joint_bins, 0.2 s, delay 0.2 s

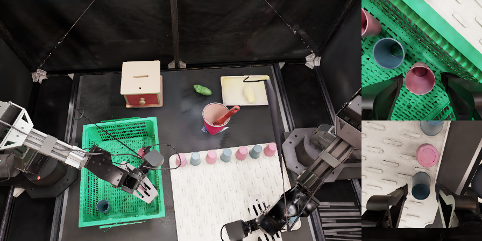R joints 43 8 28 0 58 28, -225 -233 53, 3 -5 -100, -97 -26 -1, 45. L joints -21 6 32 12 47 -75, -85 131 51, 12 -13 -98, -72 -70 1, 52. Camera -305 1 968, 45 0 -90, -5 -100 -2

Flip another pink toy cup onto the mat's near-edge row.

122 97 140 127 119 123 227 127 126 129 129 128 126 148
